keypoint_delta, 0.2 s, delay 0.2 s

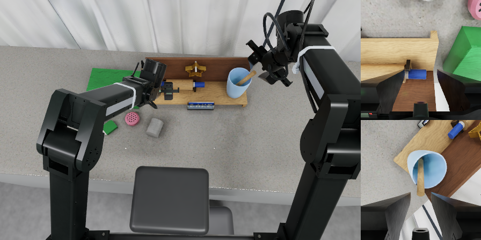R 233 623 416, -14 94 30, -68 -31 66, 33. L -99 731 407, 2 87 49, -100 1 2, 56. Camera 814, -1 93 37, 100 2 0

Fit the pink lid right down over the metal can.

R500500500497499503503502497 L499486488503500499494500501
